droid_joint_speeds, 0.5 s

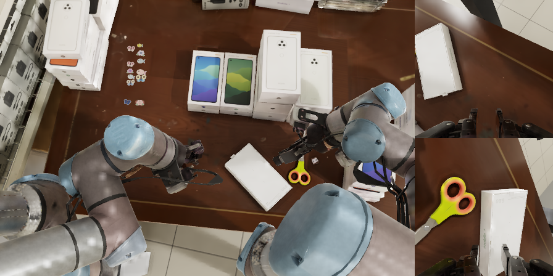R joints 62 -88 134 -103 -67 -78, 323 -181 63, -25 58 -78, -61 53 59, 33. L joints 32 -110 150 -148 -94 -88, 274 53 103, 11 -30 -95, -48 82 -31, 26. Camera 63 -15 1015, 29 3 -96, 10 -99 0

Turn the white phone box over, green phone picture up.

[0.00, 0.00, 0.00, 0.00, 0.00, 0.00, 0.63, -0.44, 0.35, 0.12, -0.65, 0.33, -0.76, 0.70]
